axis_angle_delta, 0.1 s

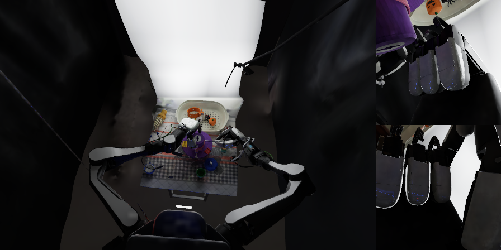R 457 -158 94, 5 100 -2, -97 6 24, 13, tips 36 90 69, 38 51 74, 22 74 7, 37 72 -7, 50 71 -23. L 448 -43 125, -14 -63 -77, 98 -21 0, 70, tips 21 -119 81, 21 -23 83, 19 -76 9, 34 -74 0, 49 -77 -18. Camera -94 -8 1162, 52 1 -86, 4 -100 1

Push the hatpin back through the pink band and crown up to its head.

right position: -0.1 2.3 0.0; rotation: 0.85 0.49 0.18 1.2; gripper: 0.0; index: 0.0 0.0 0.0
left position: 0.0 0.0 0.0; gripper: 2.5
